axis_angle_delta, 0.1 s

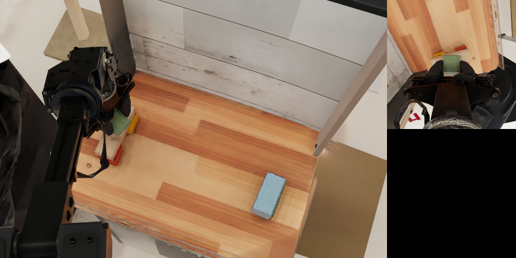R 290 108 113, 0 -1 -100, -95 30 -1, 28. Camera 69 -92 782, 34 12 -93, 34 -94 0

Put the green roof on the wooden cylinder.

position: 0.1 0.4 -0.4; rotation: 0.56 -0.79 0.24 0.6; gripper: 0.0
